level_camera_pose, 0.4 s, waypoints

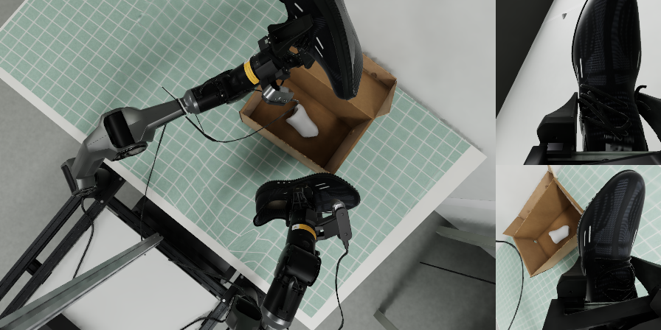R 147 664 -50, 26 86 45, 26 38 -89, 83. L 123 450 264, 75 -62 24, 61 78 15, 85. Camera 861, 0 100 6, 100 0 0
R537666238526586545526538411083 L531613316575438524561578515085

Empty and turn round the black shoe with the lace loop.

R546652245539568563523559422043 L529612311586455523540589522045
